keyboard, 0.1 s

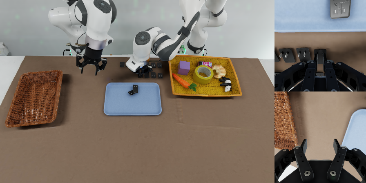R -226 685 606, -32 94 -14, 93 33 12, 66. L 40 841 741, 1 97 25, -100 1 0, 15. Camera 868, 2 81 58, 100 -2 0

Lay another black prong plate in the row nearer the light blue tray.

L> x14
